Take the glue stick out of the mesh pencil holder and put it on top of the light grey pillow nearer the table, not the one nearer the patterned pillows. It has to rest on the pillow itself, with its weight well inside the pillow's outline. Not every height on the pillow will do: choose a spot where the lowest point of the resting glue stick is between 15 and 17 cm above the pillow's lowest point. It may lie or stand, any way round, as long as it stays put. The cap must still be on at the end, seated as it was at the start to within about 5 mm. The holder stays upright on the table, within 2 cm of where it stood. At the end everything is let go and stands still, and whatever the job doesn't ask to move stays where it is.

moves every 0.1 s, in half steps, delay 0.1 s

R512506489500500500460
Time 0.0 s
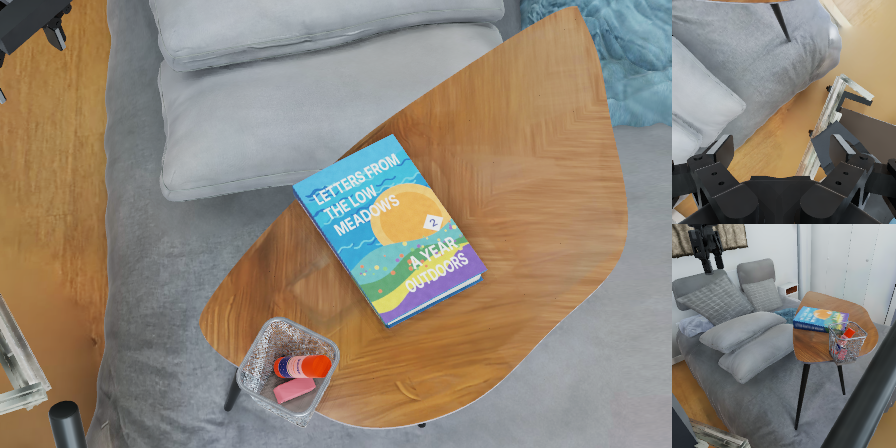C562 R413707406500600500440500420085

R523512477500500500460
R548524453502498499460
R571536430
R598548405501496494460
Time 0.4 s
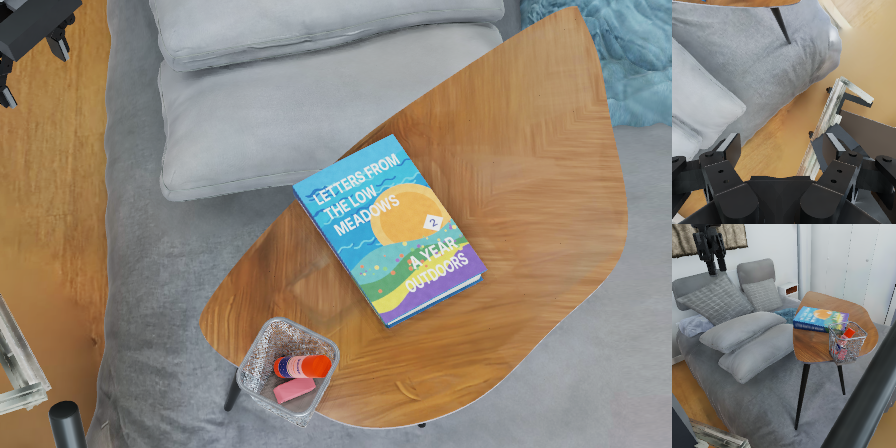C562 R417708403500600500440500420058

R619558386504494492471
R633566372504492488483
R642570364505490487483
R644572360506488484492
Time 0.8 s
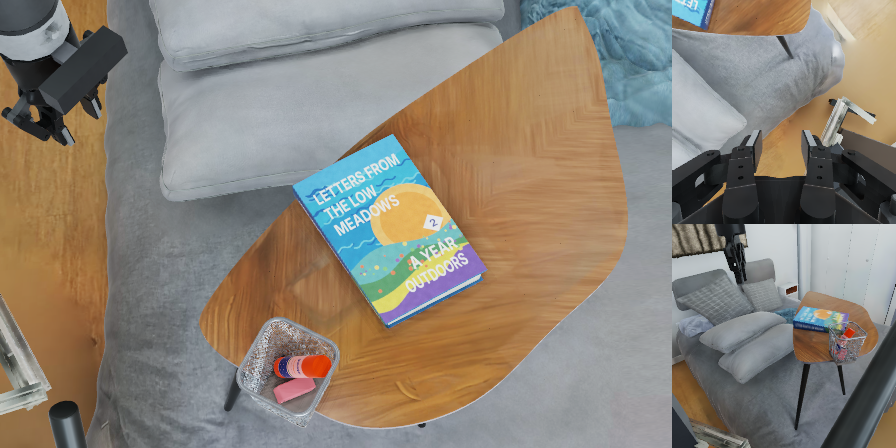C562 R431715389504600502442504419030

R646572356508488483500
R646574356508486483500
R646574356508486480500
R646574356507486481500
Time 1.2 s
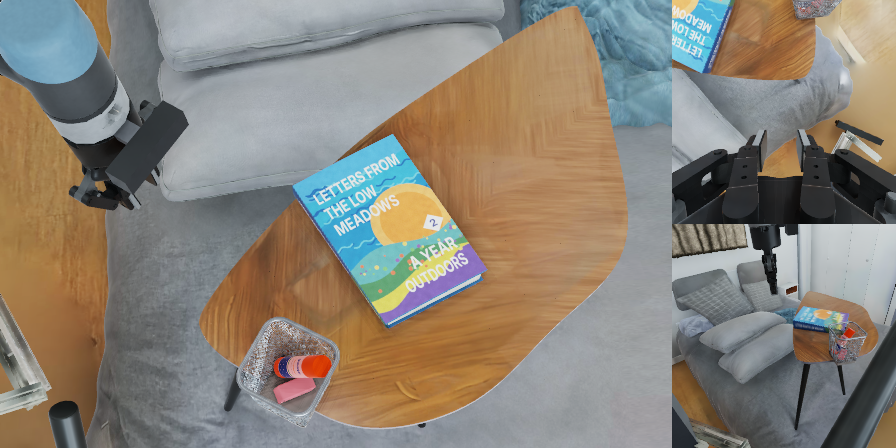C562 R447722375510599504446509416028

R646574356508486483500
R648576357506488484500
R648576357505490487500
R639572363505492489500
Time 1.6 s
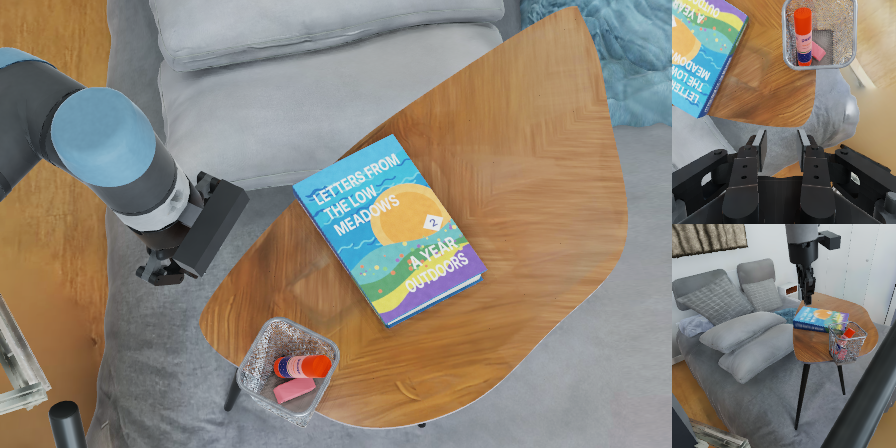C562 R465731358517598508452515414028

R632570370504494492500
R608558391502496496500
R589550411
R559534441
